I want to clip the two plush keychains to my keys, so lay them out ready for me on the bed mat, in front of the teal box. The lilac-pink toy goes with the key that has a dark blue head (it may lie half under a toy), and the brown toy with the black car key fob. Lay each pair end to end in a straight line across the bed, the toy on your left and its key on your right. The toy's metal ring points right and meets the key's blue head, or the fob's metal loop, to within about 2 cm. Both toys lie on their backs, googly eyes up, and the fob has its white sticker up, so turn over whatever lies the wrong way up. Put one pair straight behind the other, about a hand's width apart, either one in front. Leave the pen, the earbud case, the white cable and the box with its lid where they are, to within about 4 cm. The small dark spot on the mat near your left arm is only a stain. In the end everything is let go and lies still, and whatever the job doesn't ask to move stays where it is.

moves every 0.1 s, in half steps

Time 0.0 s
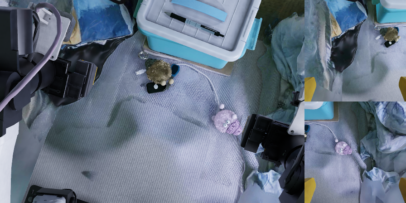C578 R557665271513589543595501470094 L457663304516587547595500468094

L513518503494490502500
L528538505488480503500
L553574511484460509500
L567600519483444513500
L574616522489428520494
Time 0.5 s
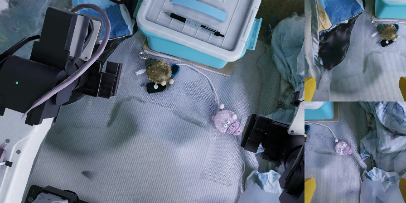C578 R557665271513589543595501470094 L469675305507592539598501479093

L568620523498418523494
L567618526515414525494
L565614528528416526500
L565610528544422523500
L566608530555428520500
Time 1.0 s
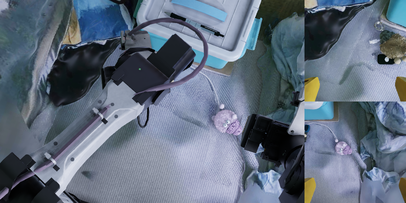C578 R557665271513589543595501470094 L489702308476588541596517520086

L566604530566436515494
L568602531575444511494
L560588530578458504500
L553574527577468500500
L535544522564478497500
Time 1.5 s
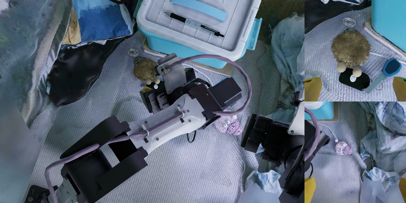C578 R557665271513589543595501470094 L505726313458567562586508550080

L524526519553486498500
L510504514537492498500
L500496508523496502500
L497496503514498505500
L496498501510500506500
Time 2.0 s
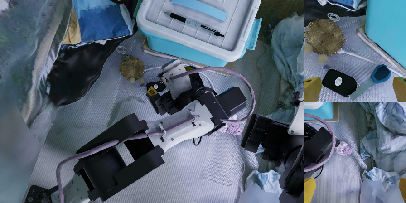C578 R557665271513589543595501470094 L507728315457557570584496555080

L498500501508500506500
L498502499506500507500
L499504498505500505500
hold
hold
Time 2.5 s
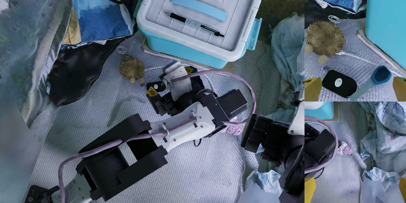C578 R557665271513589543595501470094 L507728315456554572584496554080

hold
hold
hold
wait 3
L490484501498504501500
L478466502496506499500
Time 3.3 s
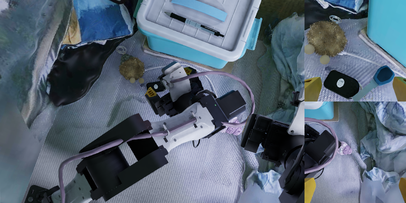C578 R557665271513589543595501470094 L506729314455553572584499554080

L446454506495514497500
L423436514498522492500
L412458518497524497500
L417492514494526508500
L443522505489522513500
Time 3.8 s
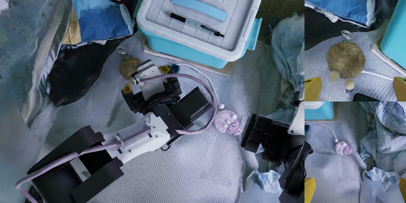C578 R557665271513589543595501470094 L492726316466553578589493544080

L461528502489518513500
L485506506495512505500
L494490508496508501500
L499482511
L499480513500502494500
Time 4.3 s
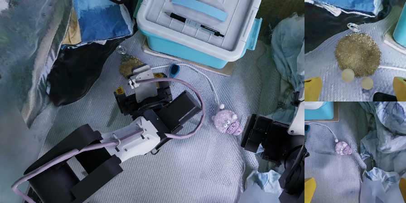C578 R557665271513589543595501470094 L489731315467554577592501538080

L499480513502500493500
L501478512502500491500
L500480508502500493500
L502486506
L503494503
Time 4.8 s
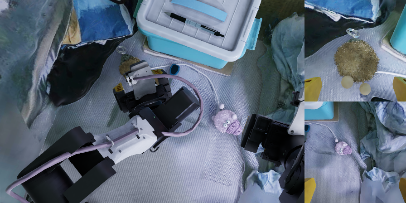C578 R557665271513589543595501470094 L489728316469554578592498538080

hold
hold
L495508514
L489518528498500501500
L481530536495500505500
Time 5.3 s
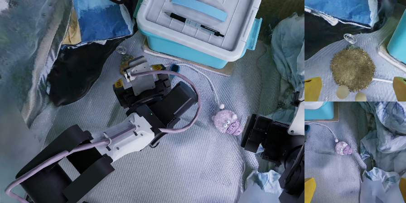C578 R557665271513589543595501470094 L488727320470553579592493539080

L476546535490502511500
L479554529487504514500
L483552523487504514500
L491540513490504511494
L497532505492504508494
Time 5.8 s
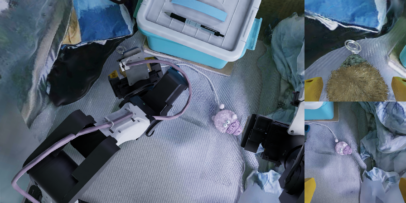C578 R557665271513589543595501470094 L485732326469554578592497539076

L502524499494502508487
L501522498495502505487
L501522498495500505487
L499520498495500505487
L502516499497500503487
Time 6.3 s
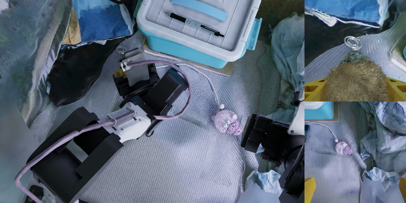C578 R557665271513589543595501470094 L484735325468555577592500539051

L502506501499500502487
L505500503500500500487
L505498503500500500487
L503496503500500500487
L502496501502500499487
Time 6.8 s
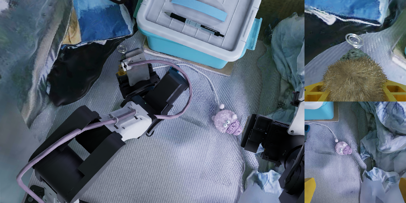C578 R557665271513589543595501470094 L485735326468556576592501539036

L502498499502500499494
L502498499500500500494
L500498500500500500494
L500498500500500500504
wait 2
L502476499505500495500
L502452499510500489500
R488510503506486498500 L510436483504502462500
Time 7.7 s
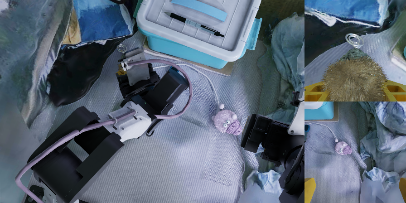C578 R557666271513589543595501470094 L485733326469556577592499538036

R475520507510474499500 L516426469497504435500
R450536513522446496494 L527436445483504407500
R428542517534426495494 L529458432469506392500
R412550518541408491488 L537472424456506383500
R402552520546398488491 L548474417449510379500
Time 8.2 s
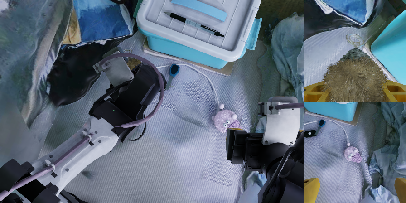C578 R548677274499581559600498505082 L488718317506571570578453541036

R398554521552394484489 L555474411445514378500
R396554522555394481493 L559470403443518379500
R393552518561396480491 L562468398440524384500
R391550517564396477494 L563462394436530385500
R390550513568400476491 L564454392434536387500
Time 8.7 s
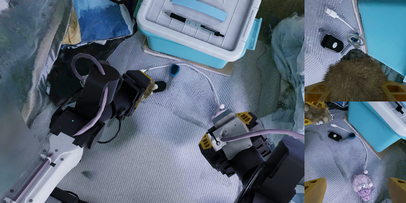C578 R532692279468559574578472556067 L495711305561565546535426557036

R389548511572402474493 L561446386435542389500
R398542505567414480492 L554444386436546401500
R407538500561422481495 L547446388435550414500
R428528494544440488500 L532454404446546436500
R444520490533454493500 L519472418450540453500
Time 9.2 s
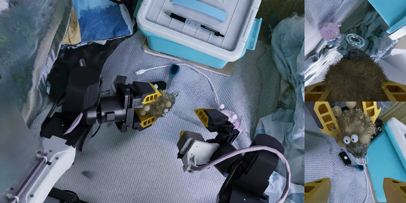C578 R518702283441537571541438567058 L504701292594531515511433573036

R462504491522470498500 L508488438464528472500
R475498490513480501500 L501496456474518482500
R483494490507488502500 L497502468483512490500
R486494493507490502500 L495506474488510493500
R488496495505492503500 L494508477490508494500
